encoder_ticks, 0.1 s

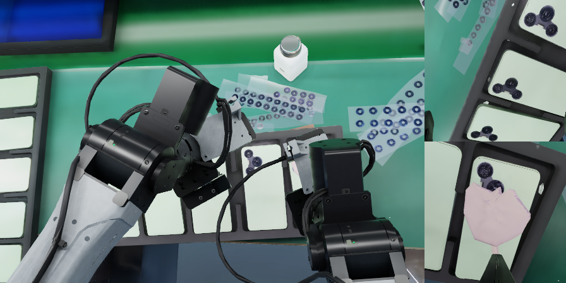R joints 7 59 43 -49 -1 -15, 235 -142 124, 41 5 -91, 34 -93 10, 0. L joints -27 83 75 -66 -5 35, 280 46 186, 29 -4 -96, -84 -49 -23, 98. Camera 130 -74 770, 27 15 -95, 3 -99 -15
2122,2720,2536,1486,2042,1878,0,1742,2992,2905,1295,1985,2448,98

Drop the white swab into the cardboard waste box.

1877,2587,2474,1422,1998,1698,0,1659,3034,2852,1366,1922,2543,98
